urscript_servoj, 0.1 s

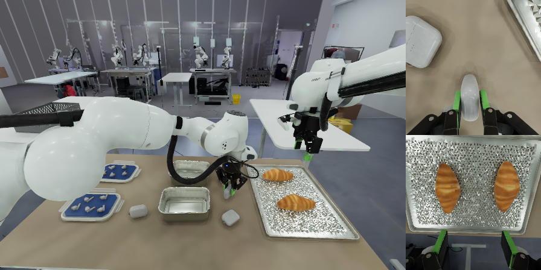R joints 22 -8 -23 -119 -4 112 -88, 515 -430 204, 0 0 -100, 100 -1 0, 76. L joints -38 44 -15 -71 12 114 -15, 489 -154 36, -1 0 -100, -62 -79 0, 25. Camera -83 -43 575, 90 0 -44, 1 -100 1
servoj([0.3843, -0.1350, -0.4058, -2.0850, -0.0620, 1.9519, -1.5330]) # right
rq_move(21) # right
servoj([-0.6683, 0.7709, -0.2671, -1.2469, 0.2023, 1.9892, -0.2557]) # left
rq_move(179) # left

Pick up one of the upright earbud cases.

servoj([0.3986, -0.1321, -0.4093, -2.0658, 0.1029, 1.9143, -1.5915]) # right
servoj([-0.6680, 0.7319, -0.2723, -1.2048, 0.2031, 1.8931, -0.1851]) # left
rq_move(255) # left
